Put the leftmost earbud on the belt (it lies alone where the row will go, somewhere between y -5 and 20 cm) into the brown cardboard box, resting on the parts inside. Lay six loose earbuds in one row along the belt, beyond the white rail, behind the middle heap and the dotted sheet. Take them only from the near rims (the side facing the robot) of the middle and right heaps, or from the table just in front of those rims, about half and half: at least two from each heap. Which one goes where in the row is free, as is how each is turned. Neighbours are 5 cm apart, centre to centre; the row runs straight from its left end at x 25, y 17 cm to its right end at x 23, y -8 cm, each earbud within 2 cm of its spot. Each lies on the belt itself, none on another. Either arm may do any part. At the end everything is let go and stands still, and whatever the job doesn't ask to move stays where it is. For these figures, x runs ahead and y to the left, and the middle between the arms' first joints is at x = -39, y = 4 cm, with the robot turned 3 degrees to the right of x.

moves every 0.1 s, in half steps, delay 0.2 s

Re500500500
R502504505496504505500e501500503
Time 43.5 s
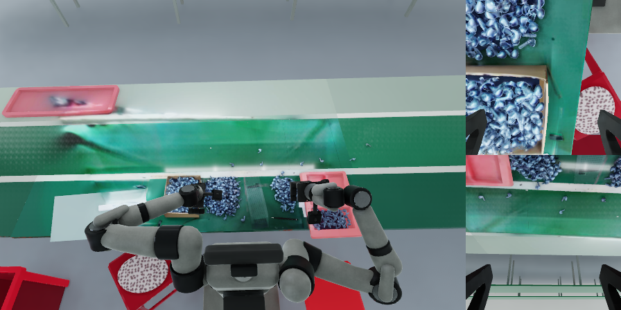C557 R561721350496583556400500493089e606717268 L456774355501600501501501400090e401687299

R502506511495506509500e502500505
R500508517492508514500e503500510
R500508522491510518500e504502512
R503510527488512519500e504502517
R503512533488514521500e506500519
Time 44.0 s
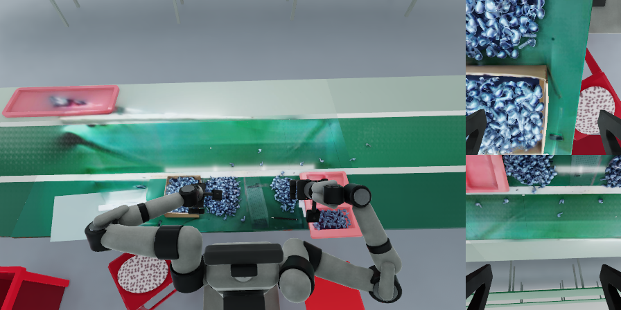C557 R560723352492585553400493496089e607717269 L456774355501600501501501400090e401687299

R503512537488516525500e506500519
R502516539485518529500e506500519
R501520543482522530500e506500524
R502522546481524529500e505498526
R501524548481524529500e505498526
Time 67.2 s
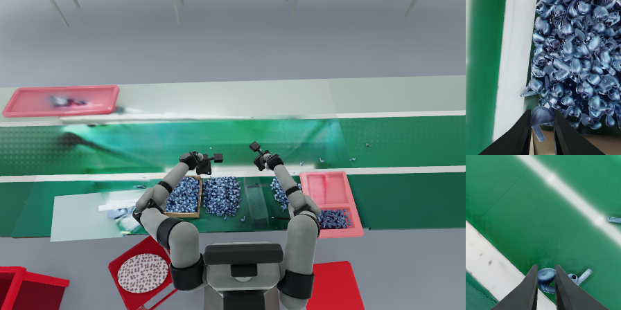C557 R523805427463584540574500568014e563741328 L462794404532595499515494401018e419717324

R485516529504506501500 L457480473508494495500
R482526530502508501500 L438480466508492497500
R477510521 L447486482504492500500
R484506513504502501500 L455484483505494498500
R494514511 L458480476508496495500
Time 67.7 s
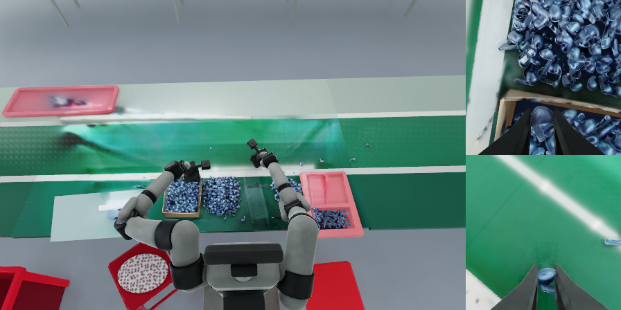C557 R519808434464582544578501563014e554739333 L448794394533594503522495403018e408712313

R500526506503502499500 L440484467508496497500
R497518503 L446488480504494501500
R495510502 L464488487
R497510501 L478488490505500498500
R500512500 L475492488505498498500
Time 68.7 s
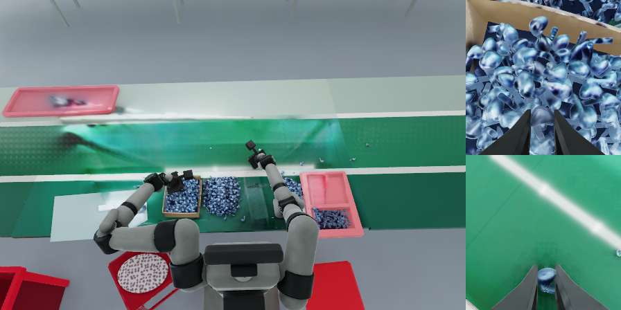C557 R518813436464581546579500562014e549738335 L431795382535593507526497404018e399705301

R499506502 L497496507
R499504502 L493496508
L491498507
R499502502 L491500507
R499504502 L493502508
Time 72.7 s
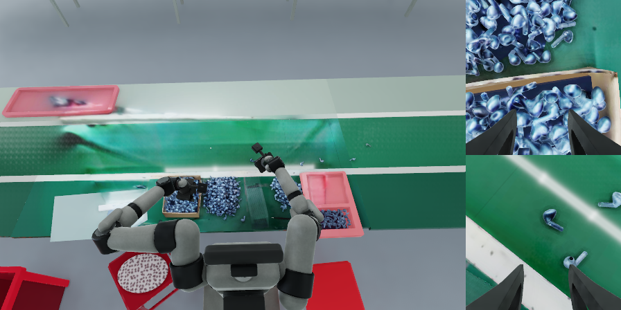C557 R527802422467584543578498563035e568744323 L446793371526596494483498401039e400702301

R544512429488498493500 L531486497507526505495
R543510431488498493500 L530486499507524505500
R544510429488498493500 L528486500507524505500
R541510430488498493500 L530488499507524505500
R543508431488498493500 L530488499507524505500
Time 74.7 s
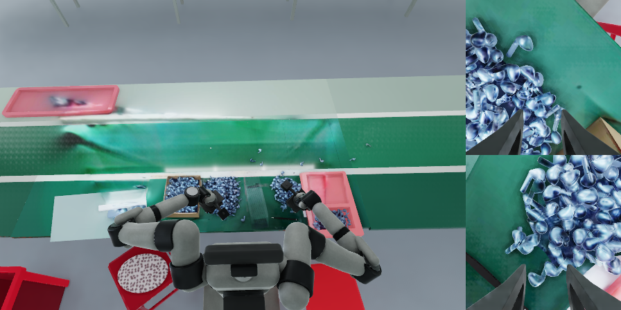C557 R564804366481595525575498566033e604734282 L471803357508599491425500434030e405712307

R502508484e510480495 L505506508504504500500
R505508487 L506504507
R508506490 L505504508
R504506489 L505502510
R500506487 L503502510504502501500
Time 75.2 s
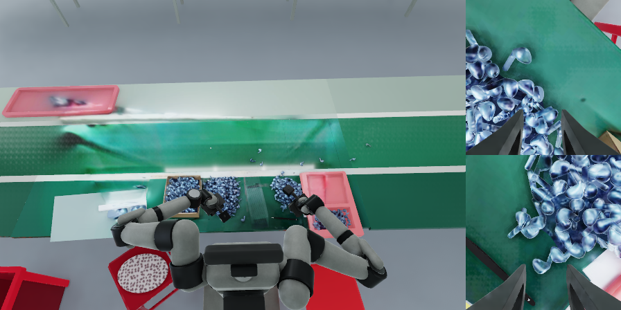C557 R567806362481595524575498566033e605731279 L472806356508599491423500436030e406715308

R498504489 L503502510
R497504492e507486505 L503498510
R493502495e505486508 L500494511
L500492513
L498492512
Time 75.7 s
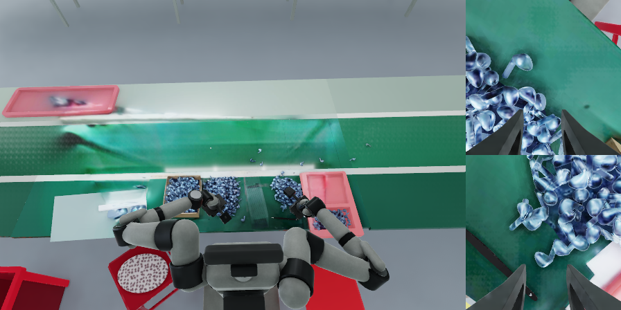C557 R567807360480595524575499566033e606730278 L473808356507599491422500437030e407716308

L498492512
L498492510
L499496508
L500496506
L499496504
hold
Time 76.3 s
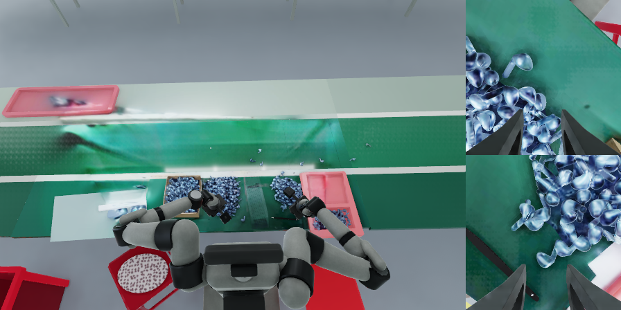C557 R567807360480595524575499566033e606729278 L473808356507599491422500437030e407716308

hold
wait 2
R502514501 L504514501
R503526499 L504524501
R506526502 L505528498
R505518508 L507526494
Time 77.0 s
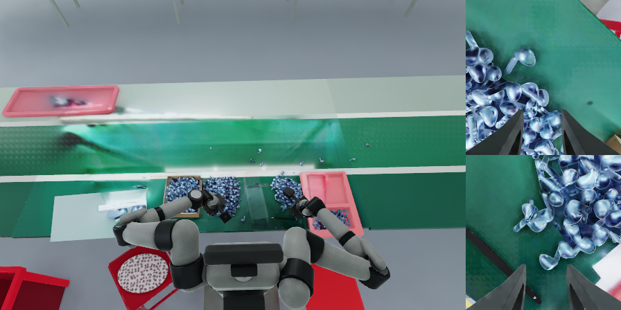C557 R566809359479595523575501566033e606729279 L473809357507600493422501437030e407716309

R505510510 L505520493
R504508506e502494511 L503518493
R502508505e502492511 L502518494
R504510501 L501520496
R504508506 L499520497
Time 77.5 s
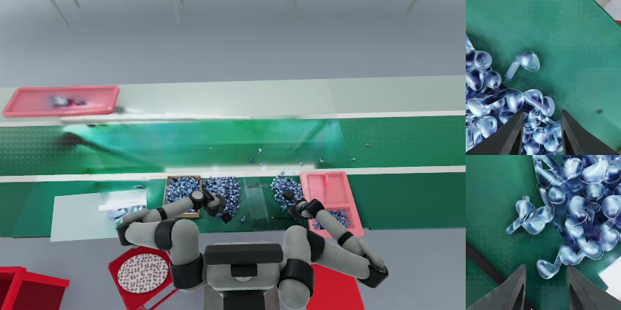C557 R567814359479595524575500566033e606730280 L474812357507599493422501438030e409719310

R502508505 L496520499
R502506505 L494522498
R503504503501500498495 L494520498499500502495
R504504501501500498495e500496506 L494518498499498502495
R504504501501500498492 L491514496499498504492
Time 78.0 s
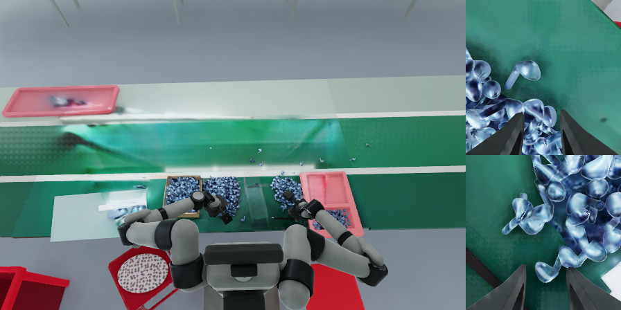C557 R567815359479595523575500566032e606730281 L475814357508599492421501439028e409720310

R504502501501500498492 L490512498499498504492
R501500503503500499492 L488510498499496504492
R504500501503500499492 L488510498499496502493
R504500501501500498492 L491508496499498502495
R502500501501500498492 L491508495499498502495
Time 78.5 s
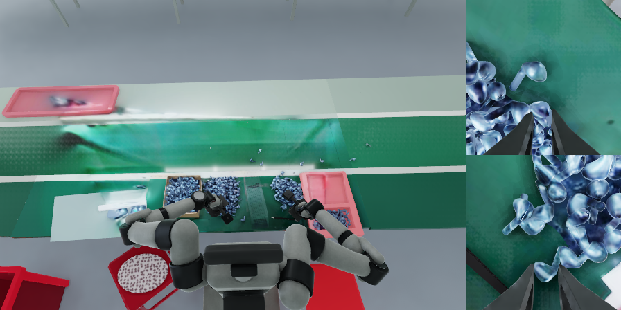C557 R567815359479595523575500566019e606729281 L476814358508599493421502439013e410721310

R504500501501500498495 L491508495497498501495
R504500501501500498506 L493508495497498501495
L493508495497498501506
L493508495
L493508495
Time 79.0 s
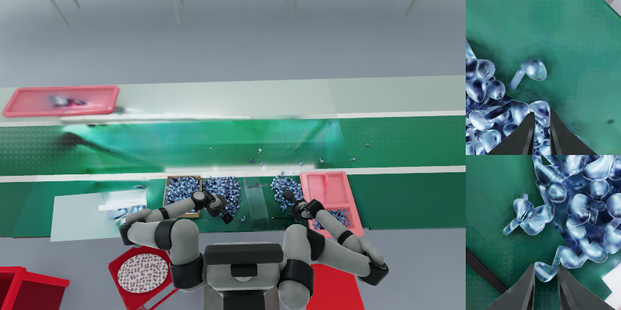C557 R567815359479595523575500566019e606729281 L475814358508599493421502438012e410720310

L493508495
L493508495
L493508495
L493508495
L493508495
L493508495
L493508495
L493508495
L493508495
L493506495
L494492493
L494478493
L496448494
L508424497
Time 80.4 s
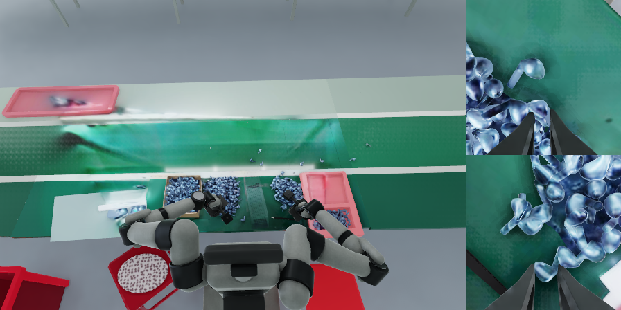C557 R567815360480595524575499567018e606729281 L474814357507599493422501438012e409720310

L509442505
L503476503
L503494497
L508494497
L508494497
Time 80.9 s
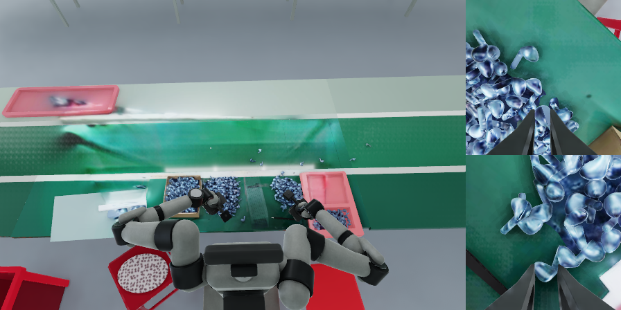C557 R567815360480595524575499567018e606729281 L473805357506600493422501438012e407714309

L508494497
L508496497
L505496498
L504498500
hold
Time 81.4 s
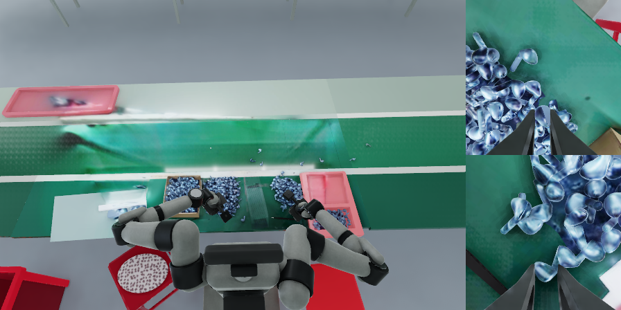C557 R567815360480595524575499567018e606729281 L474805357507599492422500438012e407714309

hold
R500490500 L499482519
R500478500 L499464538
R495462502 L496448567501488498500
R489456500 L494442583499472497500
R477456517 L495454575495466496500
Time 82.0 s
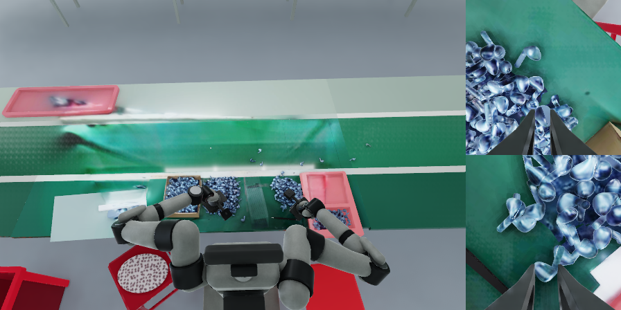C557 R568812360481595524575498566018e607728282 L474801359507599490423499436012e407713310

R464458533e494500538 L498466563496464494500
R468466535e494498532 L499484536498478495500
R474468557506500500500 L498486533497478497500
R466484556 L499484542496472494500
R456486543 L499486542500476496500
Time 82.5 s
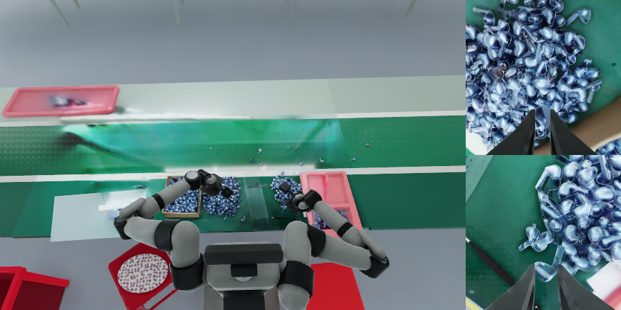C557 R563804365481595523575499567018e606727287 L473792374514598490441500419012e409712314

R458478555507500505500 L499490538500476496500
R457488557505502504500 L500490539497470492500
R454494542503500508500e477512538 L500492534498476495500
R455492545503500508500e478506541 L499494538500476496500
R459490557506502507500 L500498539498470493500
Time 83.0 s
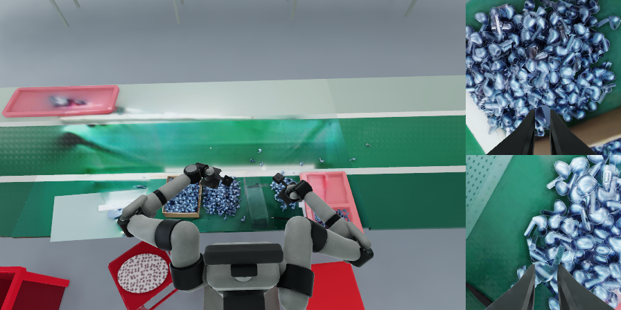C557 R554802376481595525576498566018e600733296 L473788383521597491461500408012e411713317

R458488550506500507500 L501500532498476493500
R456490548507500505500 L497498535500476494500
R455498551504500506500 L500502539499470491500
R458498542504500506500 L499504532500474494500
R455492545506500507500 L499506530500476494500
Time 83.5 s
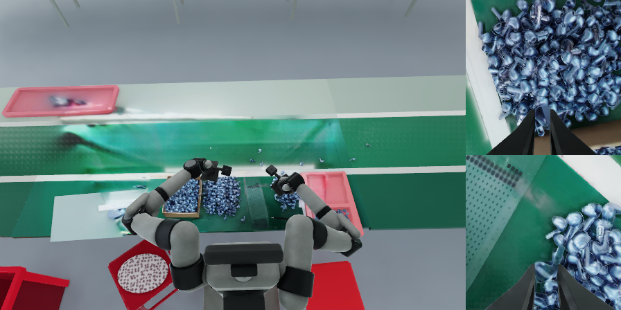C557 R546801387478593528576498564018e593736305 L473786392527596495482500402012e413716319

R450496554507500509500 L501506537499470491500
R456498543505500508500 L498506533500474494500
R451494546507498509500 L501508532500476494500
R448496553508498507500 L501510537501470492500
R454496542505498508500 L499510532500474494500
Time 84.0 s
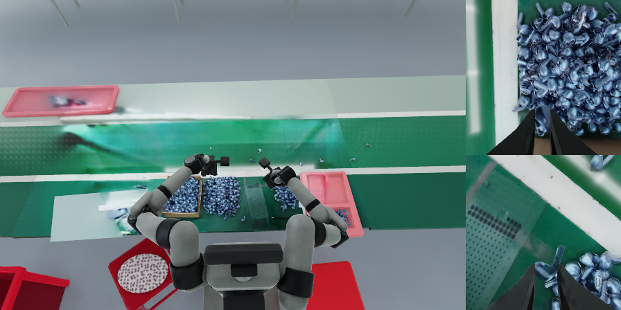C557 R537801398475591533578498563018e585740313 L472787400532595502505500400012e416719321

R449494545505498508500 L500510528500476494500
R447498555507500509500 L501512537501470492500
R454498542505500508500 L499512532502476494500
R448494542507498509500 L502516529503476493500
R446498552508498507500 L501516537503470493500
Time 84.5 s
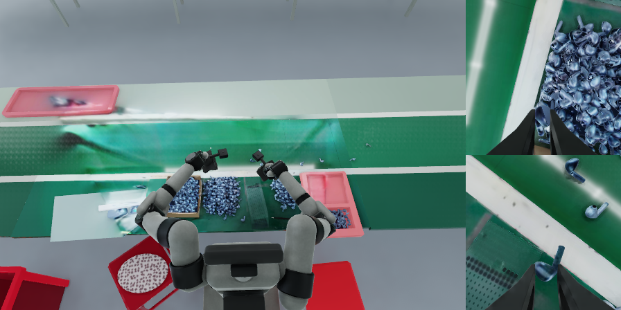C557 R528802410473589537579498562018e576741320 L472788409536593511528501404012e421724323

R455500541506498507500 L495516530500474494500
R446496542505498508500 L502518529502476494500
R446502552505498508500 L500520539503470493500
R454502542503498508500 L499520530502476494500
R452504542506498507500 L501526530502476494500
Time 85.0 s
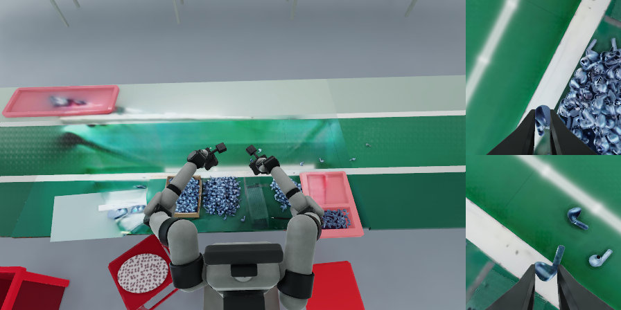C557 R519803420470586541579498561018e566740327 L472790417537590522549502413012e426729325

R450514552506498507500 L500530540505468493500
R458516538504498506500 L499526530502474494500
R460516526504498506500 L504538529502476494500
R469520527504498506500 L498544544504468495500
R479520516 L497540531503476497500
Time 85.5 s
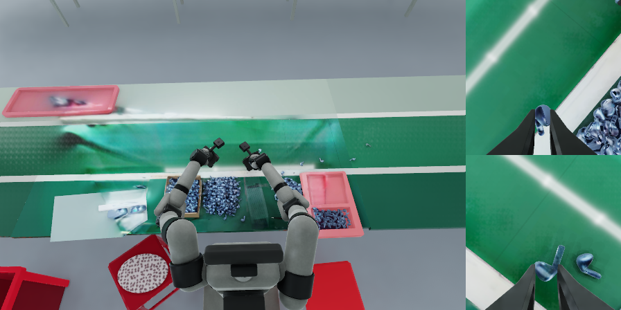C557 R511808430468584544579498561018e553737334 L471795426536587533567500426012e435735328

R480510507 L509538516503488499500
R486504508 L501536520503490499500
R488500508 L496540516500490500500
R492504503 L498530512502494501500
R492502503 L501520513
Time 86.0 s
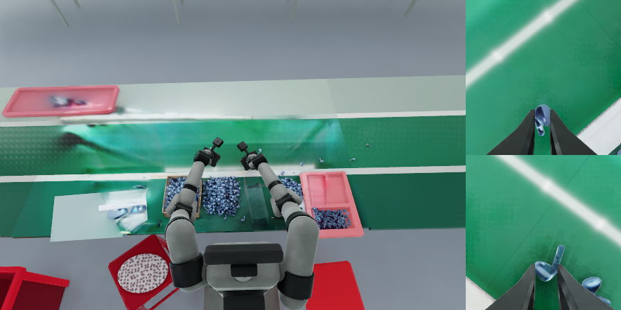C557 R508812432468584544579498561018e546735336 L471804432533586540578499438012e445738331

R492500505 L498514512
R492500505 L495514507
R490500505 L495510507
R492500503 L496510505
R492498503 L496508505
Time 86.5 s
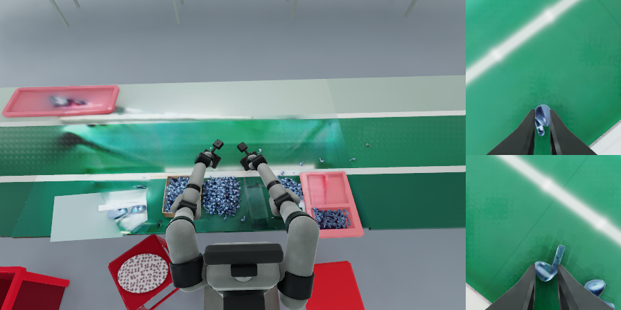C557 R508814433468584544579498561018e545734337 L471810433533585541579499439012e449737332

R492498503 L496508505
R493500502 L496508505
R492498503501498503526 L496504505501498503526
R492498503501498503526 L497500503501498503526
R493496502500498504517 L496498505501498503518
